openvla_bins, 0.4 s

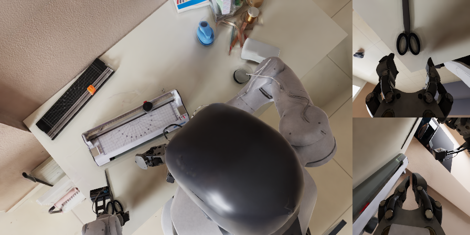R -135 152 1186, -95 27 18, -2 49 -87, 6. L -214 356 1203, -2 11 99, 96 -26 5, 75. Camera 1282, 0 -18 -98

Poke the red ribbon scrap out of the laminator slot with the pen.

128 128 128 128 128 128 12 123 124 131 128 128 127 157
